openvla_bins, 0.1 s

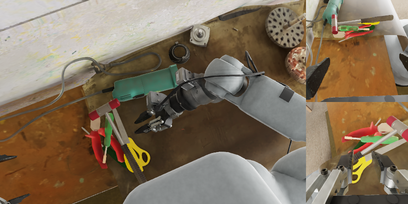R -42 69 1161, -71 43 56, -6 -82 56, 31. L -335 190 1086, 72 -16 68, 39 90 -19, 100. Camera 1292, 0 -21 -98

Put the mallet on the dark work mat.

122 131 129 122 141 134 78 128 128 128 128 128 128 255
